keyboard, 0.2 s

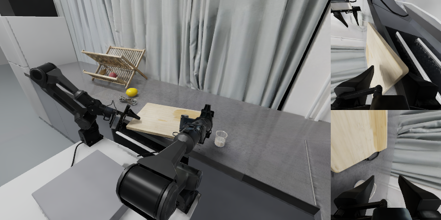R 190 390 552, 47 37 80, 13 -93 36, 62. L -162 486 671, 88 47 2, -46 87 -15, 63. Camera 499, 0 51 86, 100 0 0

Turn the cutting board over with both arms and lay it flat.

R> x1 L> a1 r10 k1 l2 x8
